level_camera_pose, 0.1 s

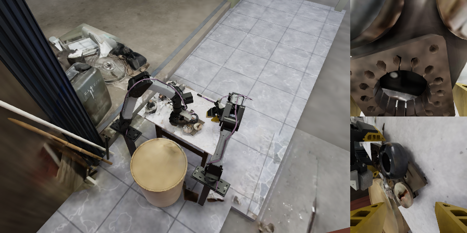R 226 1093 787, -73 68 7, 68 73 4, 55. L 24 1152 820, 8 99 -6, -40 -2 -92, 94. Camera 1172, 0 81 59, 100 0 0
R557773447427568507568573504055 L506788455508599494460498408094

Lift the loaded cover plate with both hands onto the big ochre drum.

L508788455511599495461500408094
